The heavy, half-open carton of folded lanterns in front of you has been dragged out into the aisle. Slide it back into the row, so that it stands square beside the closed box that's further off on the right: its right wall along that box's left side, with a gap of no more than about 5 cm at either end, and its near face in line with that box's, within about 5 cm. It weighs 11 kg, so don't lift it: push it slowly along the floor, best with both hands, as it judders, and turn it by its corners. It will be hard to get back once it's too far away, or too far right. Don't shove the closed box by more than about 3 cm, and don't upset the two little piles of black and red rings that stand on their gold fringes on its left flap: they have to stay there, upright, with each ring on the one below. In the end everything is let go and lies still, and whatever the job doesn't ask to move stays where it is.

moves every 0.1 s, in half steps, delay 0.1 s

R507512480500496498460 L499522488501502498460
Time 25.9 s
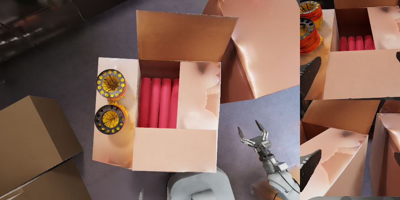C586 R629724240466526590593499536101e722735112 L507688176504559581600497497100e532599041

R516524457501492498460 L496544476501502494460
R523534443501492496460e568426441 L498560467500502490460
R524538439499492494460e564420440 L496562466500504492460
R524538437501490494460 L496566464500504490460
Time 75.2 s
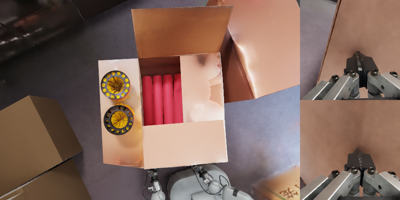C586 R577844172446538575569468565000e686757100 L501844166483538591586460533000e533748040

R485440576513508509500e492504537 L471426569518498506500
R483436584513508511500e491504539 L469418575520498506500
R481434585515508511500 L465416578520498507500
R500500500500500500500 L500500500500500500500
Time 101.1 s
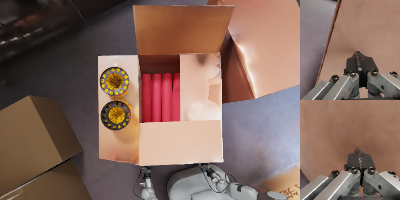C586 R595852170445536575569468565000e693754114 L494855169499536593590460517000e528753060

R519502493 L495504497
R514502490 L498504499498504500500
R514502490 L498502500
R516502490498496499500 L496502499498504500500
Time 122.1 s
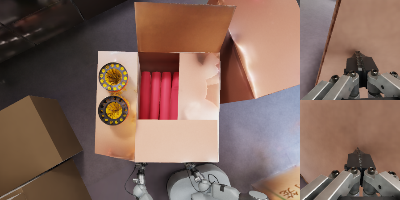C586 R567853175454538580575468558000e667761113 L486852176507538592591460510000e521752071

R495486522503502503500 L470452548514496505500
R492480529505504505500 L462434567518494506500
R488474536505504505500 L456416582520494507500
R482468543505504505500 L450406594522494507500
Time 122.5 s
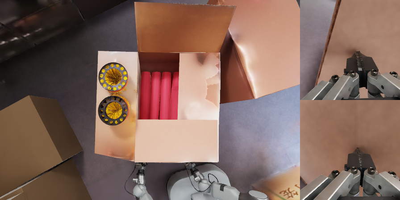C586 R567853175454538581576469558000e667761113 L486852176507538592591460510000e521752071

R475464551506506507500 L445398606526496506500
R500500500500500500500 L500500500500500500500
R500500500 L500500500
R496494509 L500502502
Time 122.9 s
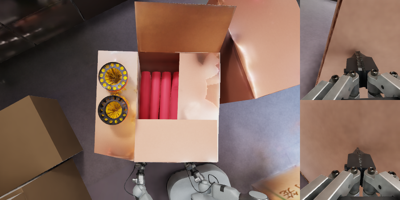C586 R567853174454538580575469558000e668761112 L485851177506537593591460510000e521752071

hold
hold
hold
hold
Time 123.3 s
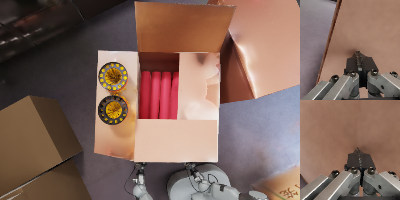C586 R567852174454538580575469558000e667761113 L485851177506537593591460510000e521752072

R508508500 L501514494
R514516497500502500500 L501528487498500499500
R511510502 L499522494
R499496506 L498510500
R493488514 L496500507
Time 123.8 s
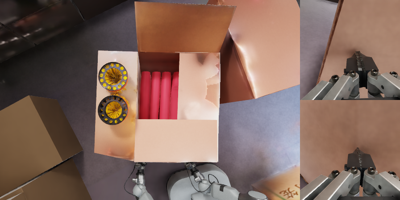C586 R568854174455538581576468557000e667761112 L485852177507536593591460509000e521752075

R494486520 L495494512
R495488522502502501500 L485476530505498503500
R495484522505502503500 L477456551511498504500
R491478531505504505500 L471438567515496505500
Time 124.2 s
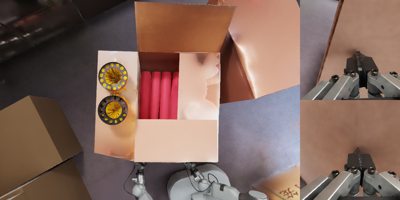C586 R567853175455538581576469557000e667761113 L485852177507538592591460509000e520752073

R486472538505504505500 L462420583520494506500
R480466546506504507500 L459410596522496507500
R476462553508504506500 L453402606524498507500
R481464550508506506500 L460406600524498507500
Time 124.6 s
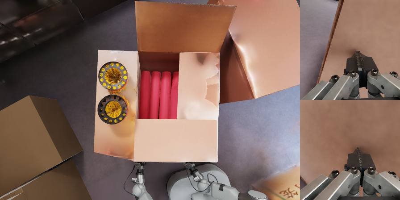C586 R565852176454538581576469557000e666761113 L483851178506537593591460510000e520752073

R500500500500500500500 L500500500500500500500
R500500500500500500500 L500500500
R499496506 L496494507
R499496504 L501504494
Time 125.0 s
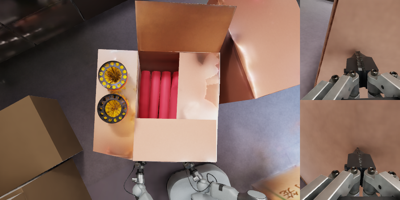C586 R565852176455538581576469557000e665761113 L484851178506536593591460510000e520752074

R499496504 L499504494
R499498504 L499504494
R505508497 L495518487498502499500
R512518489502500500500 L491534480496504499500
R507514496 L487526487494500499500
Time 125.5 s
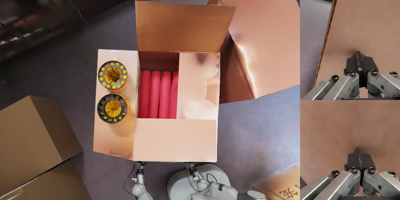C586 R565853176455536581577469556000e665761113 L484852178508536593591460507000e520752076

R501502504 L489510496494498499500e495498487
R493490512 L495496503
R494488516 L493492504
R494486520502502501500 L485472524505498503500e495498489
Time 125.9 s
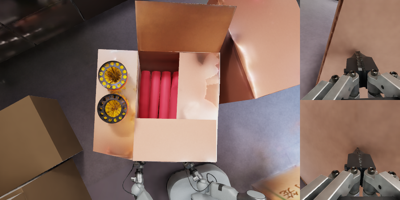C586 R565853176455538581576468557000e664761113 L483853178508538592591459509000e519751079

R491482525 L478454544512498505500
R488476534505504505500 L471436560515498505500
R483468541506504507500 L463418577520496506500
R479464548506504507500 L459410588522498507500
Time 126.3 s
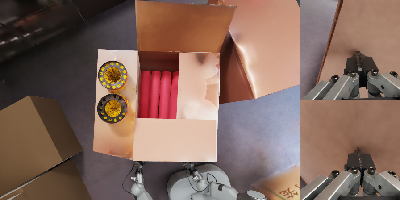C586 R565853176455538581576468557000e664761113 L483853178508539592591460510000e519751078

R472458556508504506500e481496531 L456402599527498508500
R500500500500500500500 L500500500500500500500
R500500500500500500500 L500500500500500500500
R508502498 L504496501
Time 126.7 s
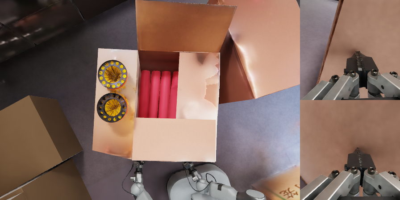C586 R564852176455538581576469557000e664761114 L482852179507538592591460510000e519751079

R510502498 L504500499
R508504498
R504504499
R504504499
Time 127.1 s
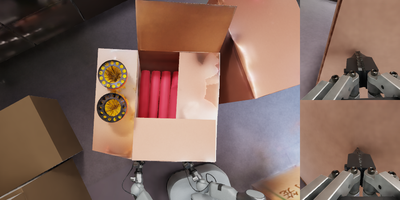C586 R564852176456537582577469556000e663761114 L482852179507537593591460509000e519751080

R505508495 L501506496
R506512492 L502510493
R505514488 L500516490496500499500
R501512487500498498500 L501520487
R499510488 L501518487
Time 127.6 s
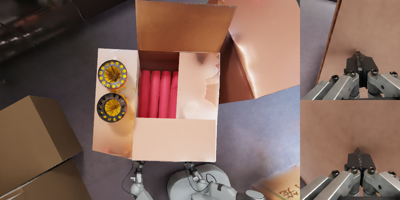C586 R566854175456537582577468556000e663761113 L482853179508537593591460508000e519751083

R498508492 L497514486
R497504495 L495510487
R497502495 L495508489e502502489
R499500496 L498508490
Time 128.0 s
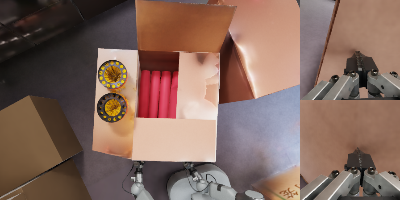C586 R566855175456537582577468556000e662761113 L483854179508537592591460508000e519751085

R499500496 L494506491
R499502496 L495508489e499500488
R499502496 L496504493e499500486
L499502496e501502485
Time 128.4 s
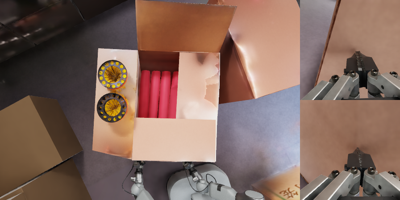C586 R565855174456537581576468556000e662761113 L482854178508538592591460509000e519751085

L497500497
L495500497
hold
hold
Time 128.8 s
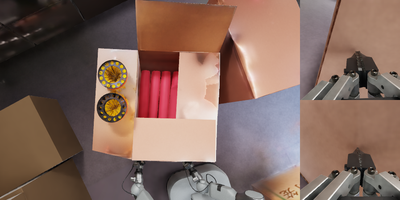C586 R565855174456537581576468556000e662761113 L482854178508538592591460509000e519751084

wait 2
R496494507 L497496505500498502500
R489486515 L495490514
R491484521 L498484517
R493484524 L496482519
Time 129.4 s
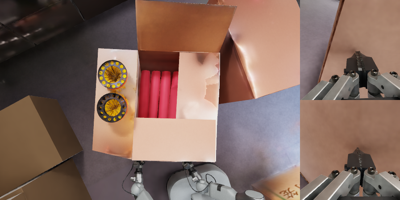C586 R563853175455538581576468557000e662761114 L481853179506538592591460510000e519751081

R497486521 L491468531507500502500
R495486522503502503500 L483450551513498503500
R490480529505502505500 L477432567517498504500
R488474538505504505500 L471414585522498505500
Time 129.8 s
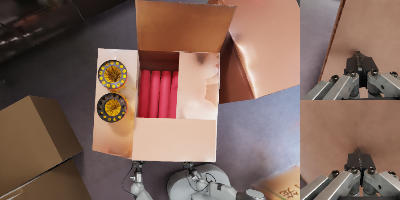C586 R563853176455538581576468557000e663761115 L481853179507539592591460510000e519751079

R482468545505504505500 L465406597524498507500
R475464551506506507500 L462398608527498508500
R477464551506504507500 L463400605526498506500
R500500500500500500500 L500500500500500500500
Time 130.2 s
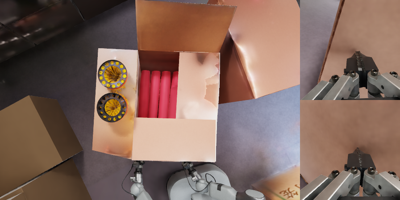C586 R562852177455538581576469557000e663761115 L480852180507539592591461510000e519751079

R500500500500500500500 L500500500500500500500
R503498505 L502492508
R500496508 L497490513
R499498506 L499496506
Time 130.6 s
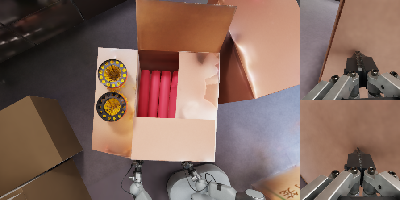C586 R562852176455538581576469557000e662761115 L480851180507538592591461510000e518751080

R499498506 L499496506
R501498506 L499496506
R501498506 L499496506
R501498504 L499496506
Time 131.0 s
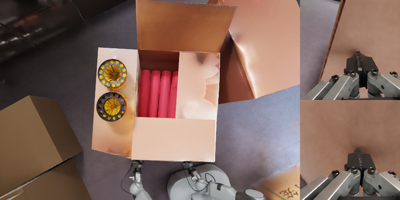C586 R562852177455537581576469557000e662761115 L480851180507538592591461509000e518751080

L499496506
L499496504
R501500485 L499496488
R498500467 L499496469
R499510463496496499500 L498506466496490499500
R496520468493492496500 L500518465489482498500
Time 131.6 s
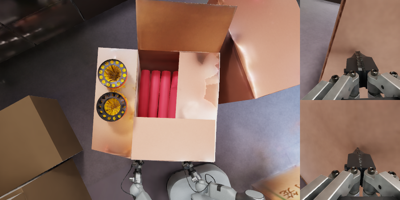C586 R562852173454538580576469558000e663761114 L478851177502539592591461514000e519751075

R505522486492492494500 L516516480491482498500
R506522490492492494500 L514514490491480498500
R505520503492492494500 L515516501491478498500
R504522507490492494500 L514514505491478498500
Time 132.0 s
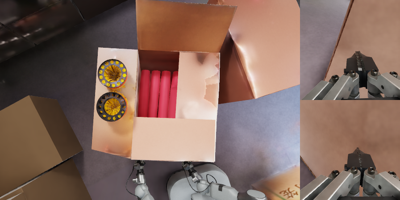C586 R563857171452545575571469564000e666761115 L478854176488545589587462531000e524752064

R504510518495496497500 L515510513493490498500
R504502524 L512504516
R496496519 L501498512
R498492517 L500496510
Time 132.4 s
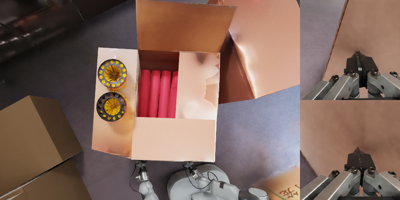C586 R563858176451547574570470565000e667760118 L479854180484546587585462536000e526753063

R497490513 L500494508
R495490512 L499488513
R492486518502500501500 L493468532507500502500
R490480525505502505500 L486446553513500503500
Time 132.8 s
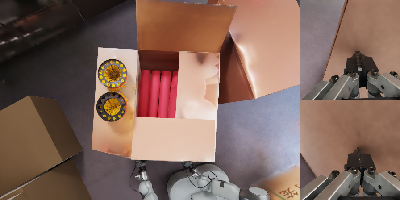C586 R563857177451548573569470566000e668760119 L479854180484548586585462537000e526753062

R490480525505502505500 L486446553515500503500e485496514
R488474536505504505500 L481424568520500506500
R484468545507504504500e490496525 L476402588523502509500
R484468543507504504500e490496525 L475404586522502507500
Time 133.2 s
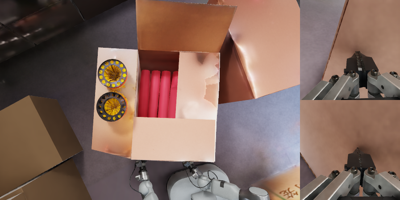C586 R563857177451548573569470566000e667760119 L479854180483548586585462537000e525752062

R479462550508504506500 L470394598525504509500
R477458559510506508500 L470384608527504508500
R500500500500500500500 L500500500500500500500
L500500500500500500500
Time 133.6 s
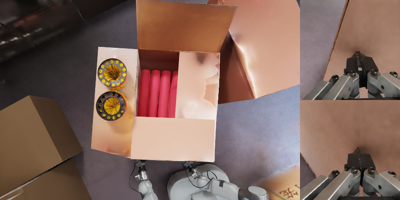C586 R561857177451548573569470566000e666760120 L477853181483547587585462537000e524752063

R506502499 L505500503
R506502499 L504502501
R506502499 L503500503
R506502499 L503500503
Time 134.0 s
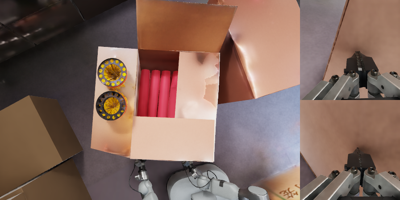C586 R561857177451547573569471566000e666760120 L477852181482546587585462537000e524752063

R506502499 L505500503
R506508490 L507514494498502499500
R504514483501502498500 L509530486497506497500
R500510490 L508522492495504497500
R491498498 L506512501493500498500
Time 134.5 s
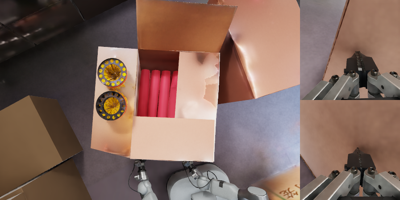C586 R562858176452547574570470564000e666760119 L478855181484547587585462536000e524752064

R492492510 L504492509
R491488514 L500488510
R492486516502500501500 L495466530507502502500
R491482523505500505500 L489446550515502505500
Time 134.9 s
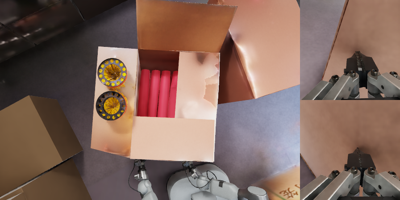C586 R562857177452548574570469565000e666760120 L478855181484549586585462537000e524752064

R491482523505502505500 L489446550515502505500
R487476532505502505500 L485426567518502506500
R485470541505504505500 L480404587524502507500
R485470539505504505500 L481404585524502507500
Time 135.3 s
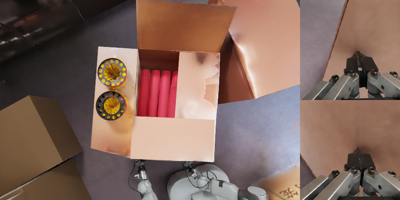C586 R562857177452547574570470565000e665760120 L478855181484548586585462537000e524752064

R480464546507504504500 L476394596526502506500
R482466545508504506500 L477396594524502507500
R500500500500500500500 L500500500500500500500
L500500500500500500500
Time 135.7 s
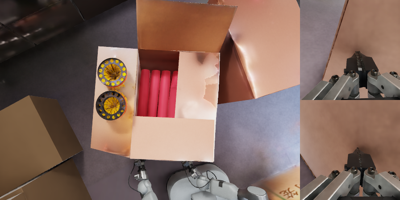C586 R561857177452547574570470565000e665760120 L477854181484548586585462537000e524752064

R503502497 L500498502
R503502497
hold
hold
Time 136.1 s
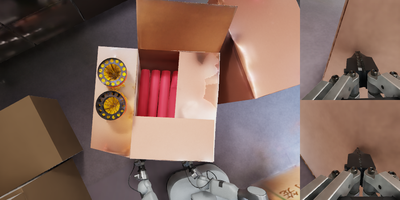C586 R562857177452547574570469565000e665760120 L477854181484547587585462537000e524753065

hold
R498506490 L504506493
R496510482498498500500 L507514486500502500500
R492502492 L504508493
R491494504 L500500500
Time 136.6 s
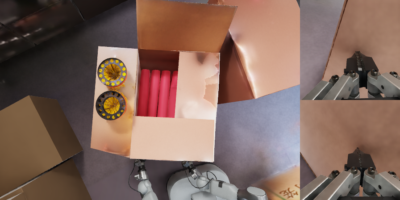C586 R562858176452547574570470565000e665760119 L477854181484546587585462536000e524753065

R491488513 L499492506
R492488516 L498488511
R492486518502500501500 L493466530507502502500
R491482523503502503500 L487444550513502503500
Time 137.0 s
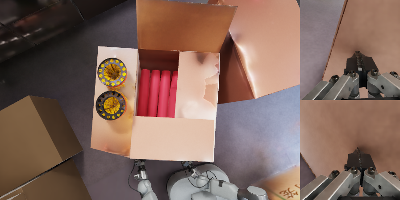C586 R561857177451547573569470565000e665760120 L477854181484548586585462537000e524752065

R491482523 L487444550513502503500
R487476532505502505500 L481424568518502506500
R485470541505504505500 L477402586524500507500
R485470541505504505500 L477404586524500507500
R481464548508504506500 L473392595526502506500
R480466546508504506500 L473394595526502506500
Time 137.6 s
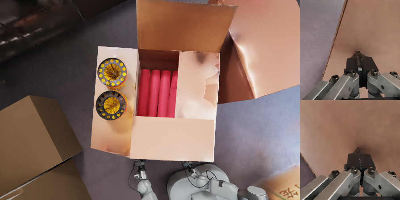C586 R561857177452547573570470565000e665760120 L477854182484548586585462537000e524752065

R480460552508504506500 L472384605529502508500
R500500500500500500500 L500500500500500500500
L500500500500500500500
R503502497 L499492513
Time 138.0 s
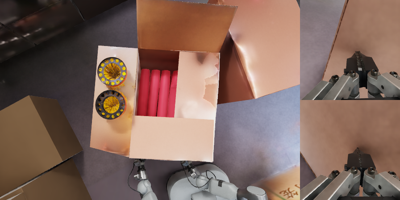C586 R560857177451547573570470565000e664760120 L476854182484547587585462537000e524752065

R503502497 L499498506
L501498504
L501498504
L501498504
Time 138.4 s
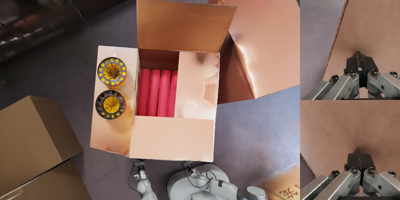C586 R561857177452547574570470565000e664760120 L476853182484546587585462536000e524753066

R496502491 L503510495
R494506485 L505522488498502499500
R492502492 L503514495
R493494504 L500506502
R493488514 L500492508
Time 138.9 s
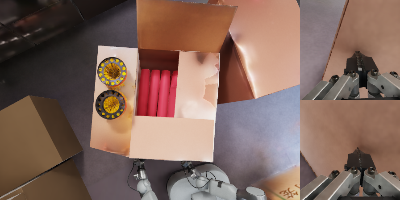C586 R560858176452547574570470565000e664760119 L476854182484547587585461536000e524753067

R492486518 L499488513
R493486520 L493466532507502502500
R491484523503500503500 L488444552514502505500
R491484523 L488446552514500505500
